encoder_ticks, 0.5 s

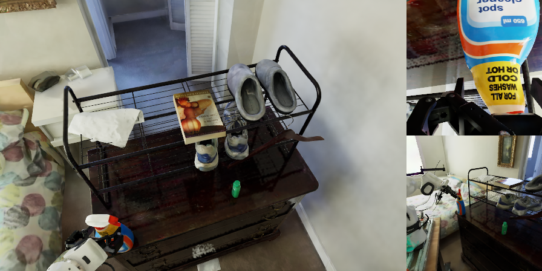R joints -20 -76 109 -153 95 158 6, 328 336 176, 72 6 -69, -9 100 0, 82. Camera 145 3 997, 58 10 -81, 19 -98 1
1816,1181,3288,305,3133,3846,2119,82

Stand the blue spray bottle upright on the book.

1821,1182,3289,306,3153,3871,2095,82
